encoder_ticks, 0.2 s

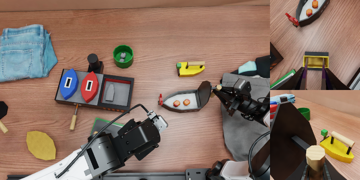R joints -37 91 38 -23 -77 -74, 295 -269 134, 64 73 -23, 75 -66 1, 17. L joints -65 65 54 -46 -9 -10, 144 -10 186, 38 -43 -82, -79 -61 -5, 27. Camera 25 31 893, 34 -1 -94, -3 -100 0
1624,3081,2483,1790,1175,1203,17,1308,2791,2667,1528,1942,1935,27

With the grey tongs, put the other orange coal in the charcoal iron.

1624,3081,2483,1790,1175,1203,0,1309,2797,2667,1528,1942,1937,26
